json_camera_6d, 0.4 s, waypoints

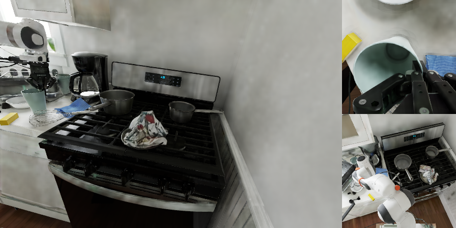R -704 -113 762, -16 93 33, 43 -24 87, 4. Camera 412, 12 -90 -43
{"arm": {"position": [-0.704, -0.113, 0.762], "rotation": [-0.886, -0.288, 0.365, 0.434, -0.235, 0.869], "gripper": 0.004}}

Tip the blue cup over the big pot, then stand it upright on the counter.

{"arm": {"position": [-0.699, -0.134, 0.753], "rotation": [-0.890, -0.285, 0.357, 0.426, -0.237, 0.873], "gripper": 0.000}}
